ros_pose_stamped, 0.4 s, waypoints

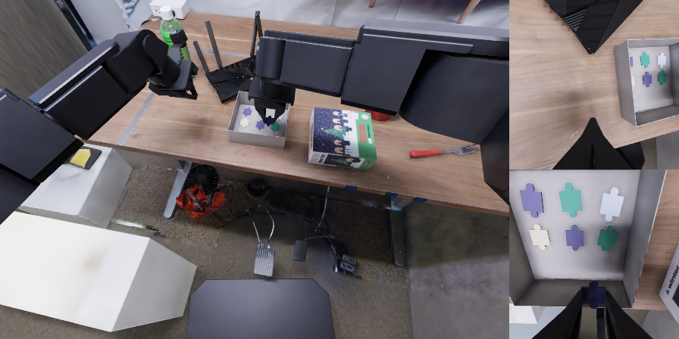R 626 -17 78, -3 2 -100, -17 -99 -2, 22. L 667 174 117, 30 -34 -89, -29 -92 26, 0. Base. Camera 219 24 516, 50 0 -87, -1 -100 0
right_pose: {position: {x: 0.6263, y: -0.0172, z: 0.0776}, orientation: {x: -0.996, y: 0.085, z: 0.018, w: 0.010}}
right_gripper: {position: 0.0223}
left_pose: {position: {x: 0.6672, y: 0.1737, z: 0.1175}, orientation: {x: 0.965, y: -0.120, z: 0.174, w: 0.156}}
left_gripper: {position: 0.0000}
base: {forward: 0.0000, left: 0.0000, turn_left: 0.000}

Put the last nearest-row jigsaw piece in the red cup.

right_pose: {position: {x: 0.6485, y: -0.0954, z: 0.1205}, orientation: {x: -0.998, y: 0.057, z: 0.018, w: 0.013}}
right_gripper: {position: 0.0184}
left_pose: {position: {x: 0.6673, y: 0.1738, z: 0.1175}, orientation: {x: 0.965, y: -0.120, z: 0.175, w: 0.155}}
base: {forward: 0.0000, left: 0.0000, turn_left: 0.002}
